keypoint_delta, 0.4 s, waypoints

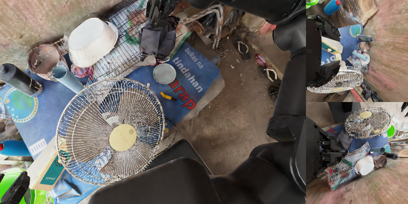R -1 421 390, -34 94 2, -25 -11 96, 10. L -413 551 -48, 5 53 84, 96 -27 11, 77. Camera 793, 1 95 30, 100 -1 0

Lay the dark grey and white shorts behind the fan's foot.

R416457471486495507485495486 L554498493522505483536519493
